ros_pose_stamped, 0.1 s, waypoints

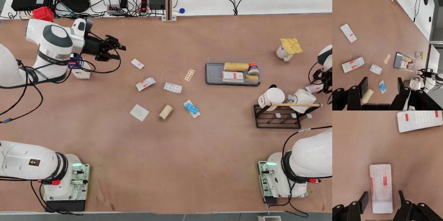R 434 -814 24, -1 0 -100, -94 -33 1, 62. L 485 236 289, 20 -74 -64, 18 -61 77, 62. Camera -85 18 1038, 36 1 -93, 0 -100 -2
right_pose: {position: {x: 0.4339, y: -0.8140, z: 0.0238}, orientation: {x: 0.816, y: -0.578, z: -0.005, w: 0.005}}
right_gripper: {position: 0.0618}
left_pose: {position: {x: 0.4846, y: 0.2355, z: 0.2893}, orientation: {x: 0.897, y: 0.125, z: 0.055, w: 0.421}}
left_gripper: {position: 0.0625}

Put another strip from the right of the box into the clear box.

right_pose: {position: {x: 0.4405, y: -0.8214, z: 0.0130}, orientation: {x: 0.817, y: -0.576, z: -0.002, w: 0.000}}
right_gripper: {position: 0.0619}
left_pose: {position: {x: 0.4847, y: 0.2359, z: 0.2897}, orientation: {x: 0.899, y: 0.124, z: 0.055, w: 0.416}}
left_gripper: {position: 0.0621}
